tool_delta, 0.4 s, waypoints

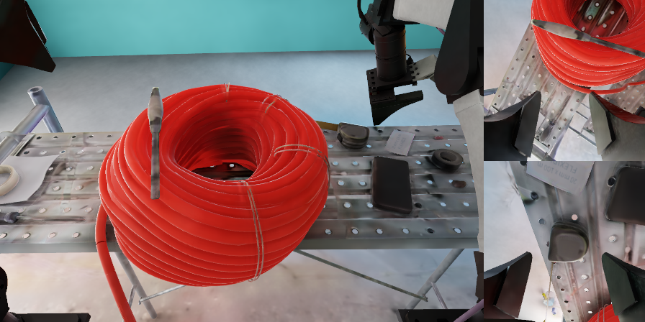R 320 411 642, 35 94 5, -20 12 -97, 87. L -260 146 391, 55 67 50, 49 22 -84, 59. Camera 528, -2 67 74, 100 2 0

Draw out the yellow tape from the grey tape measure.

R504481467513499505501 L500500500500500500501
